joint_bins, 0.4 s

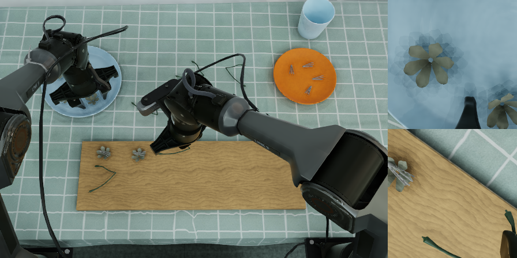R joints 51 115 -81 0 57 11, 253 9 75, 6 6 -100, 55 -83 -2, 1. L joints -12 120 -76 -1 52 -41, 372 211 20, 0 0 -100, 45 -90 0, 43. Camera -2 10 847, 34 -3 -94, -3 -100 2

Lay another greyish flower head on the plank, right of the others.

162 154 104 126 125 158 0 128 128 128 128 128 128 109
